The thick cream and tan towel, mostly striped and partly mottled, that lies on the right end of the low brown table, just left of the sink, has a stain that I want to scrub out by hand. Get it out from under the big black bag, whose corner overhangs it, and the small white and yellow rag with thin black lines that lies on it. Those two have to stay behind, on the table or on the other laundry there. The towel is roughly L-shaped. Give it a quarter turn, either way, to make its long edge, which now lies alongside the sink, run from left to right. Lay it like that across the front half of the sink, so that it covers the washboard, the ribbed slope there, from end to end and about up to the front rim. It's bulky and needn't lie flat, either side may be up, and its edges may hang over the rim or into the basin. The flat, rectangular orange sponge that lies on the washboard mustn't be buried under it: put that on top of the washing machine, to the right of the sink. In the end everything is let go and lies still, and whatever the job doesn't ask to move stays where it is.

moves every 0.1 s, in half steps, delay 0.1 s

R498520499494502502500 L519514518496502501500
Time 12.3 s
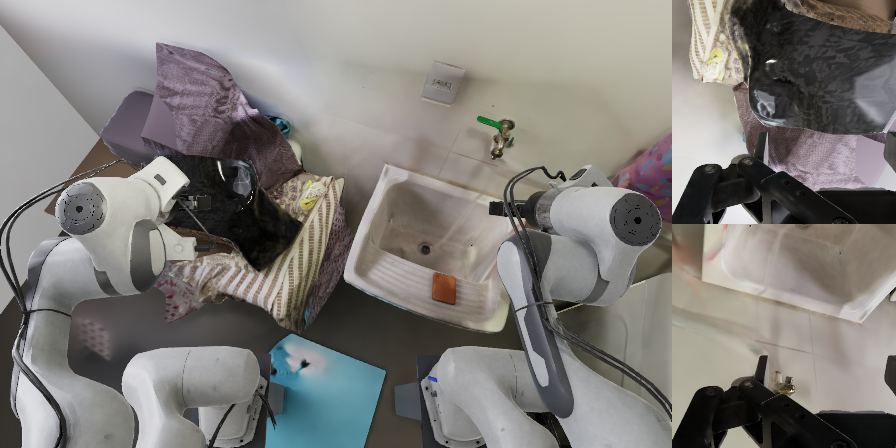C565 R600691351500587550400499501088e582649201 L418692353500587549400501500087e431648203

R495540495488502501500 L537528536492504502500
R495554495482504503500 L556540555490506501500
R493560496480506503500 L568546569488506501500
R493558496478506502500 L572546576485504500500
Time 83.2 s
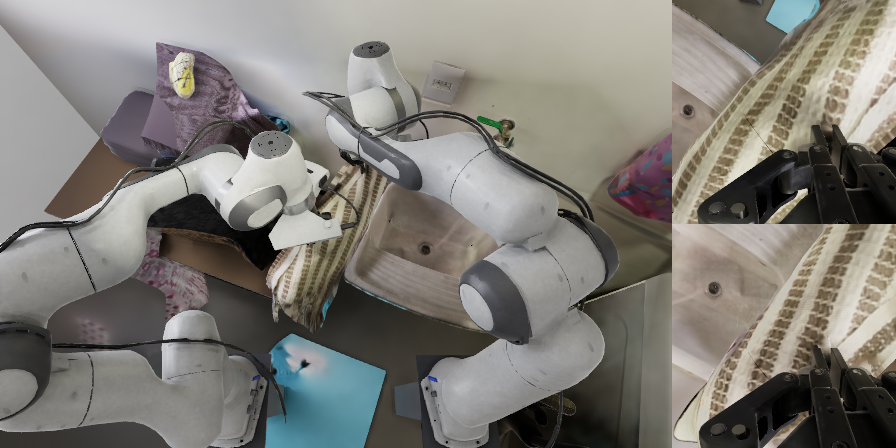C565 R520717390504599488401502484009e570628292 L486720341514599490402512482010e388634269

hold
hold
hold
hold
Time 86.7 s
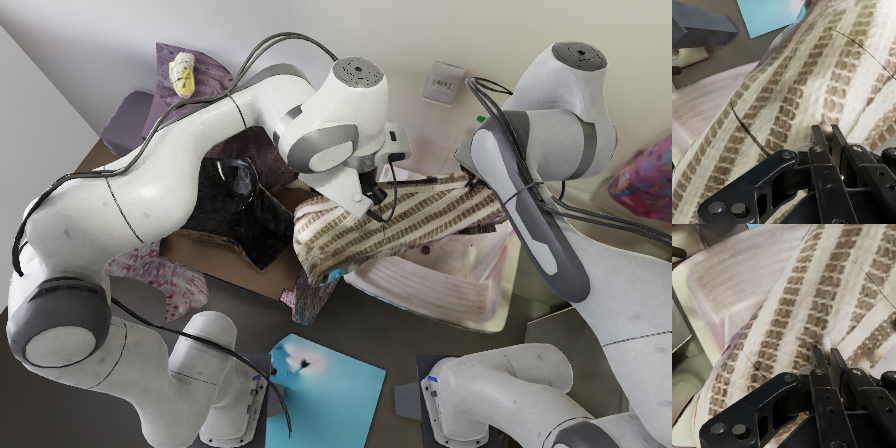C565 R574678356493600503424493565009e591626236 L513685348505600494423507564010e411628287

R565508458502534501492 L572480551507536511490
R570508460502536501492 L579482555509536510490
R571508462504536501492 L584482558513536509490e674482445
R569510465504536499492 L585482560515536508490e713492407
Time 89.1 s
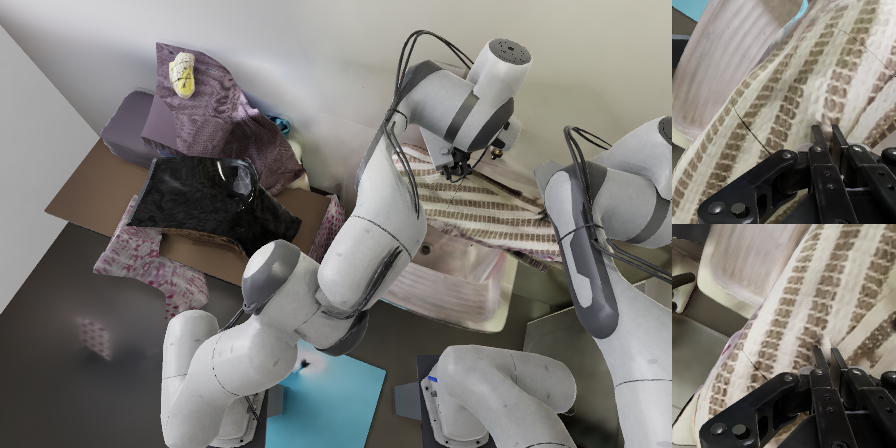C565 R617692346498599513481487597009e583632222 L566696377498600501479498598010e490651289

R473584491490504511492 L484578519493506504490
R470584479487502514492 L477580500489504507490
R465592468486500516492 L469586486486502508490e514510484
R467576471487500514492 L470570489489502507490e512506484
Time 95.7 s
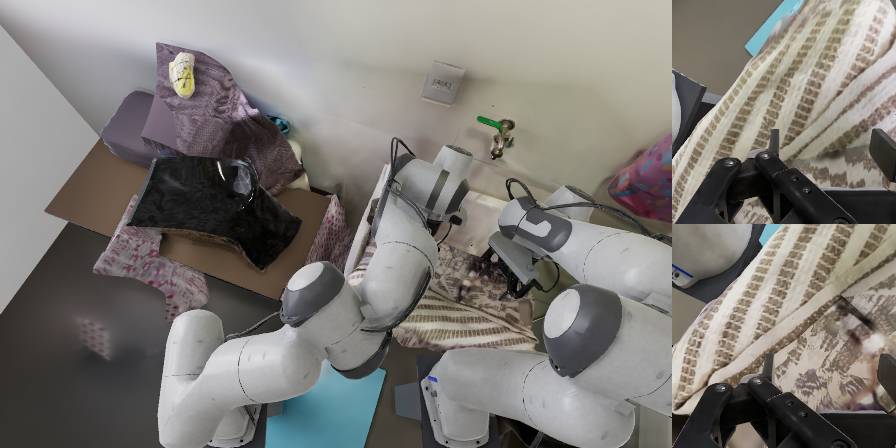C565 R609759324470588463457522588084e593622265 L553757342477584450457537582075e501665284

R519424487490508494500 L512452546503502505508
R511456472488508495500 L506486529502504508500
R504478462486508495500 L498508517502504508500
R501488458486508495500 L497518511502504508500
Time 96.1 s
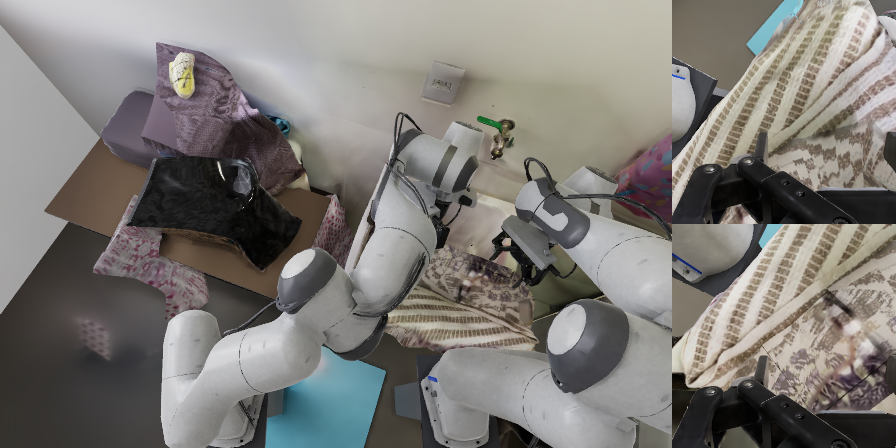C565 R612749329469588465457520588088e593622261 L555747347477584451457537583087e500666290

R501490458486508493500 L496518509502502506500
R502490460486508493500 L494512510
R499490467490508494500 L496506507
R496492478495506497500 L498502507
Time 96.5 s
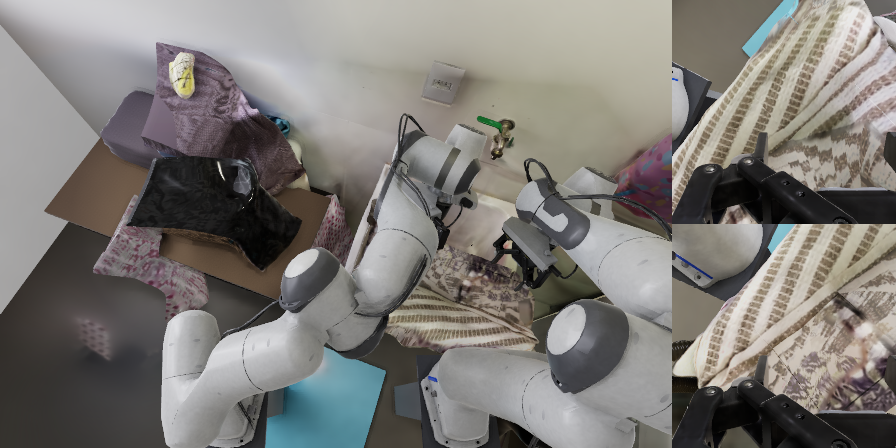C565 R612748326470587462458524588088e593622261 L555749348475584452457535583087e500668291

R494496487
R494500491
R495502495
R498502499
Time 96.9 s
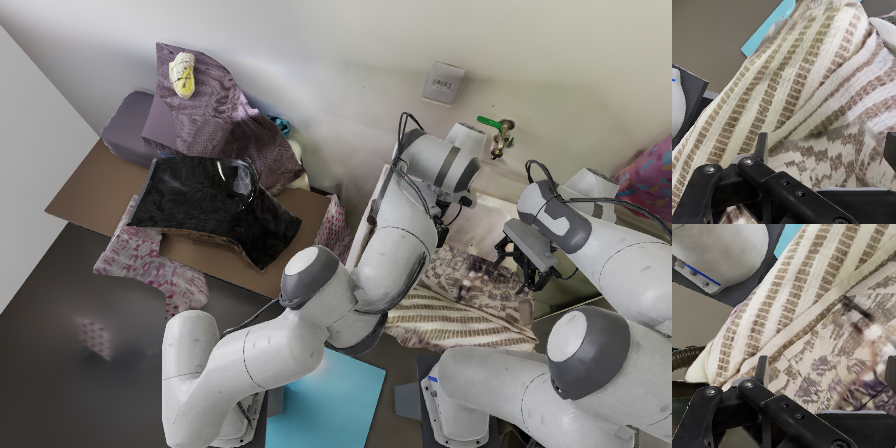C565 R612747323470587461461526588088e592622259 L555749349474584452457535583087e500669292

hold
R501502502
R503504503
R503504503
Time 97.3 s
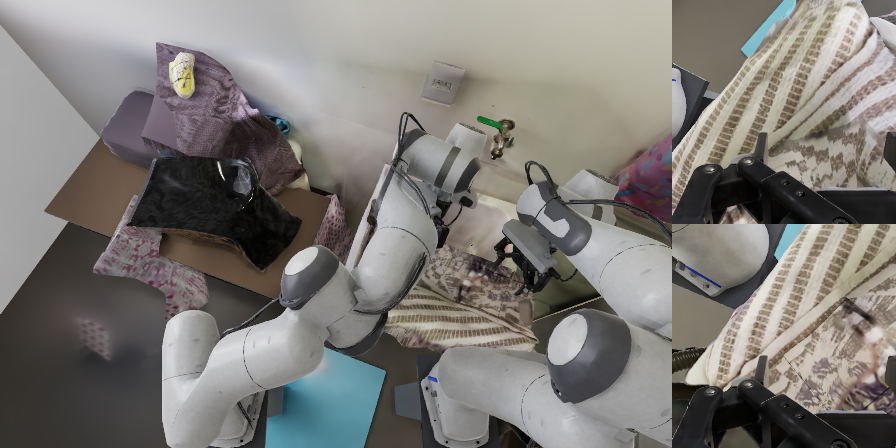C565 R612747323470587461461526588088e592622258 L555749349474584452457535583087e500669292

R503504503
R503504503
R503504503
R503502503
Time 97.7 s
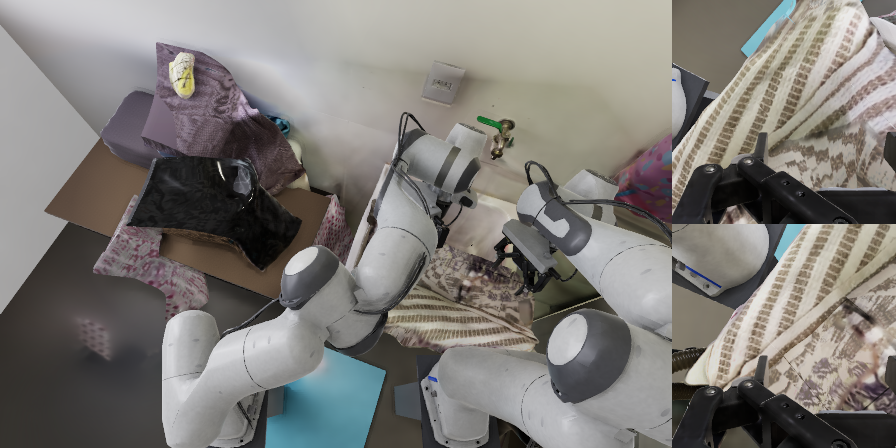C565 R612747323470587461461526588088e592622258 L555749349474584452457535583087e500669292

R501502504
R501502502
hold
hold
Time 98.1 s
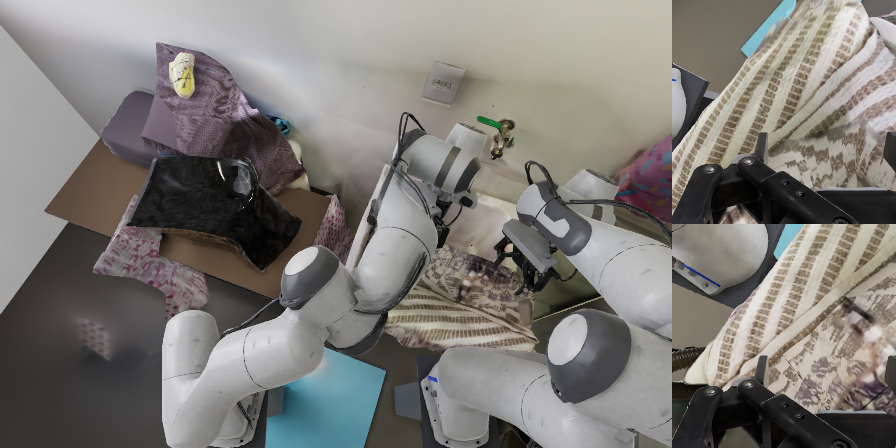C565 R612747323470587461461526588088e592622258 L555749349474584452457535583087e500669292

hold
hold
hold
hold
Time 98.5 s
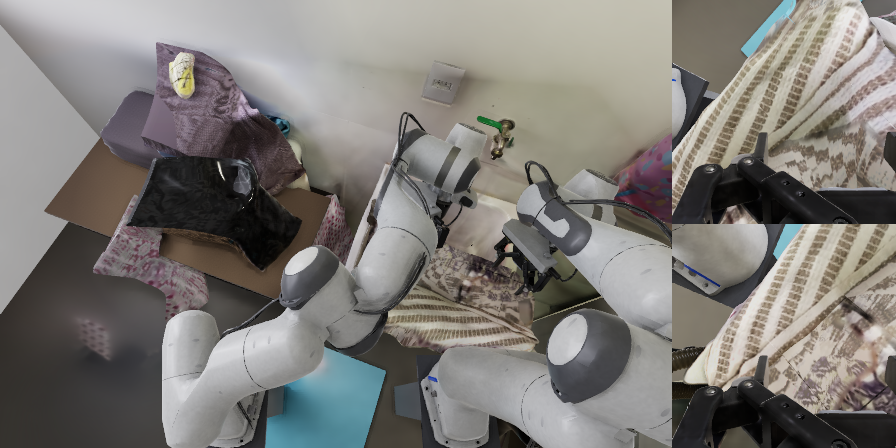C565 R612747323470587461461526588088e592622258 L555749349474584452457535583087e500669292

done
